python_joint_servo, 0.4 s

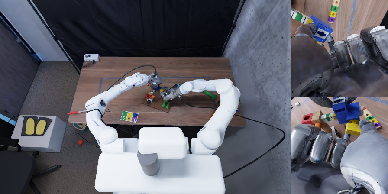R joints 48 -37 -151 -89 -139 -26 -21, 566 -74 105, 73 63 -25, 65 -53 55, 28, tips -51 -146 239, -48 -182 238, -25 -147 137, -3 -149 133, 15 -155 126. L joints -5 39 74 -95 40 -13 -32, 582 -18 140, 20 19 -96, 74 -67 1, 25, tips -71 149 226, -72 185 227, -35 153 129, -16 156 127, 5 164 120. Camera -160 41 1321, 48 2 -88, -1 -100 -2
right.servo_j([0.837, -0.647, -2.627, -1.552, -2.418, -0.460, -0.368])
right.gripper.move(0.028)
right.move_thumb(-0.051, -0.146, 0.239)
right.move_index(-0.048, -0.182, 0.238)
right.move_middle(-0.025, -0.147, 0.137)
right.move_ring(-0.003, -0.149, 0.133)
right.move_little(0.015, -0.155, 0.126)
left.servo_j([-0.082, 0.681, 1.285, -1.656, 0.702, -0.231, -0.566])
left.gripper.move(0.025)
left.move_thumb(-0.071, 0.149, 0.226)
left.move_index(-0.072, 0.185, 0.227)
left.move_middle(-0.035, 0.153, 0.129)
left.move_ring(-0.016, 0.156, 0.127)
left.move_little(0.005, 0.164, 0.120)

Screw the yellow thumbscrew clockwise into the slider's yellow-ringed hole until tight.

right.servo_j([0.877, -0.719, -2.679, -1.594, -2.473, -0.490, -0.357])
right.gripper.move(0.031)
left.servo_j([-0.082, 0.675, 1.286, -1.652, 0.700, -0.234, -0.564])
left.gripper.move(0.000)
